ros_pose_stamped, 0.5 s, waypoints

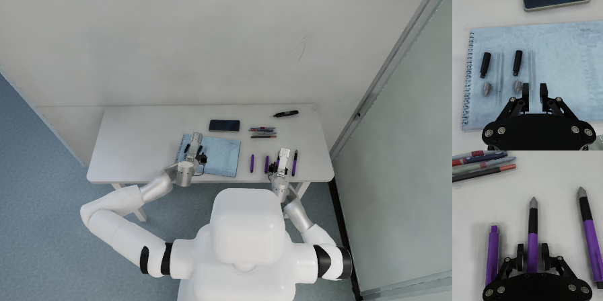R 515 -200 14, 80 -15 -58, -18 -98 0, 23. L 516 174 97, 76 -14 -64, -18 -98 0, 14. Camera -152 49 1179, 54 0 -84, 2 -100 1
right_pose: {position: {x: 0.5155, y: -0.2004, z: 0.0141}, orientation: {x: 0.884, y: -0.081, z: 0.457, w: 0.044}}
right_gripper: {position: 0.0235}
left_pose: {position: {x: 0.5156, y: 0.1736, z: 0.0968}, orientation: {x: 0.902, y: -0.082, z: 0.423, w: 0.038}}
left_gripper: {position: 0.0139}

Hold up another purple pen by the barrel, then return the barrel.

right_pose: {position: {x: 0.5162, y: -0.2000, z: 0.0120}, orientation: {x: 0.885, y: -0.080, z: 0.457, w: 0.044}}
right_gripper: {position: 0.0000}
left_pose: {position: {x: 0.5160, y: 0.1745, z: 0.0968}, orientation: {x: 0.902, y: -0.084, z: 0.421, w: 0.038}}
left_gripper: {position: 0.0277}
